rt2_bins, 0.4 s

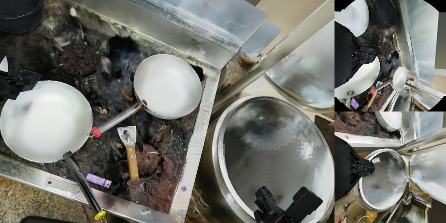R 324 -451 167, 64 -24 -73, -35 -94 1, 0. L 453 263 192, 65 -40 -65, -53 -85 0, 0. Camera 150 48 896, 41 -19 -89, 19 -94 29

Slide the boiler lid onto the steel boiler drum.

0 128 128 127 128 128 129 254 128 128 128 128 128 128 255
